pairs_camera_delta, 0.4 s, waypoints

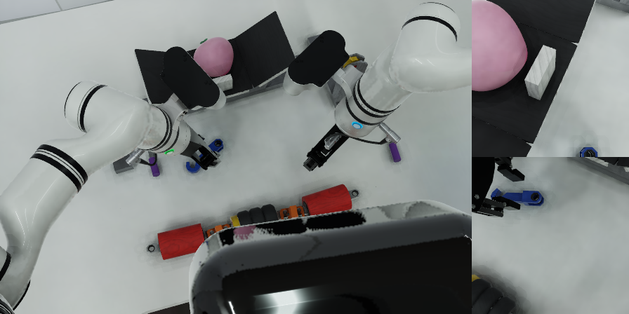R 127 -3 909, -22 36 91, 64 -65 41, 30. L -50 -14 954, 29 11 95, 65 71 -28, 32. Camera 922, 0 -37 -93

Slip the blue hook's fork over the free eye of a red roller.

R: position x=+0 y=+0 z=+0 rotation rx=+0.0 ry=-0.1 rz=+0.0 grip=+1 | L: position x=+5 y=+2 z=+14 rotation rx=-0.1 ry=+0.1 rz=+0.0 grip=-1
